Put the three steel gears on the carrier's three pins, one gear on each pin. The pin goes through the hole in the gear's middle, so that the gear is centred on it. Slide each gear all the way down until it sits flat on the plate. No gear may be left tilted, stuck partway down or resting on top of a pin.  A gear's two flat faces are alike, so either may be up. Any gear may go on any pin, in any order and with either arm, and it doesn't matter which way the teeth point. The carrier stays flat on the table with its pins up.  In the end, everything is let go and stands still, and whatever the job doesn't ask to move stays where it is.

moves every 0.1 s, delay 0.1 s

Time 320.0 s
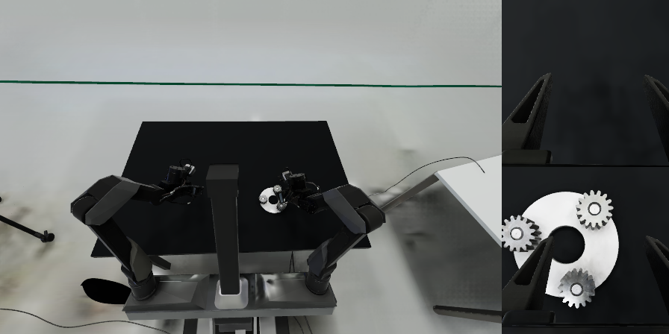C555 R540712367478576561594500534071 L439708370526576560592500460071

R500497501
R500498500
R499498500
R500498500
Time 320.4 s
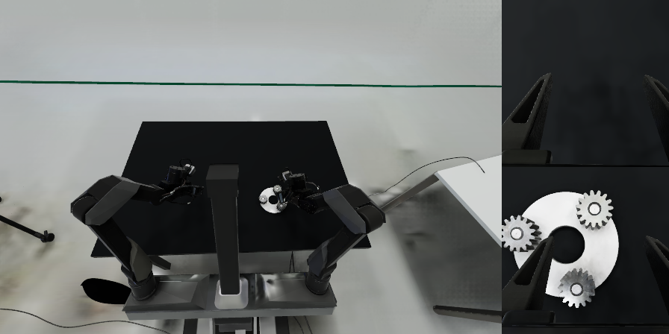C555 R540712367478576561594500534071 L439708370526576560592500460071

R500498500
R500498500
R500497500
R500497501
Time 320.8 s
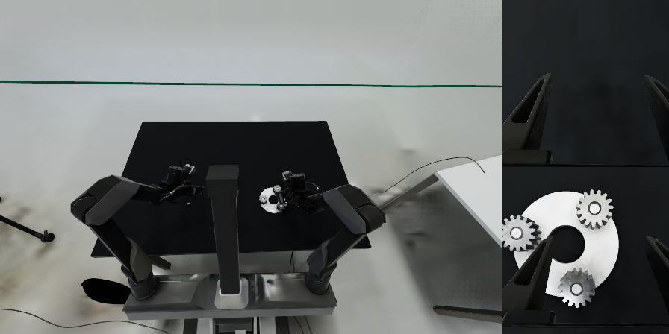C555 R540712367478576561594500534071 L439708370526576560592500460071

R500497501
R500498500
R499498500
R499498500
R500498500
R500497501
R500498501
R500498500
R500498500
R499497501
R499497500
R500498500
hold
R500498501
R500498500
R500497500
R499497500
R499497501
done
